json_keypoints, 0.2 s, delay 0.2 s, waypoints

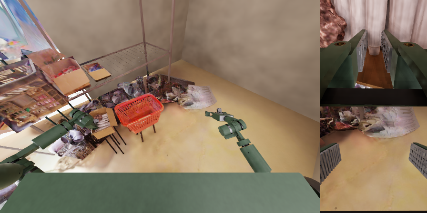R 681 -419 762, 76 -1 -65, -1 -100 0, 85. L 616 561 650, 31 15 -94, -84 -41 -34, 19. Base. Camera 113 1 1476, 66 1 -75, 0 -100 -1
{"right": {"points": [589.9, -418.1, 839.1, 682.0, -366.1, 761.7, 681.0, -471.3, 761.4]}, "left": {"points": [579.1, 542.5, 762.5, 599.7, 552.9, 643.2, 632.6, 569.0, 656.6]}, "base": [0.0, 0.0, 0.000]}

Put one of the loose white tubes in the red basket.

{"right": {"points": [589.9, -418.1, 839.0, 682.0, -366.2, 761.6, 681.0, -471.4, 761.3]}, "left": {"points": [574.2, 536.4, 765.7, 592.0, 548.1, 646.3, 620.3, 565.8, 657.4]}, "base": [-0.4, 0.0, 0.000]}
